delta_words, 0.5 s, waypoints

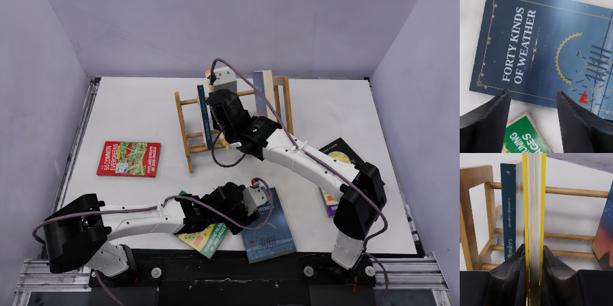R -25 692 551, -24 40 88, 96 -2 27, 12. L 50 877 309, 67 67 32, 42 0 -91, 48. Camera 953, 0 86 51, 100 0 0

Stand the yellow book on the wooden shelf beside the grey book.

R right 1 up 10 away 30 tipaway 6 cw 4 tipleft 3 close 12 L right 0 tipaway 0 open 1
